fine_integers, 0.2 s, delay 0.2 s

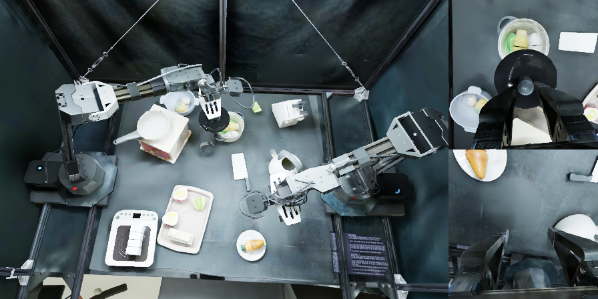R -96 -204 129, 1 -1 -100, 96 28 1, 58. L 218 20 152, 5 -21 -98, -96 -26 1, 25. Camera -320 -19 1040, 41 0 -91, 3 -100 2
-9599,-20442,12918,18741,25060,32,5817,21830,1992,15158,23805,-18148,2457,2540

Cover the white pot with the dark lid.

-9594,-20452,12917,18732,25064,31,5750,21914,1059,14644,23827,-18216,2418,1926
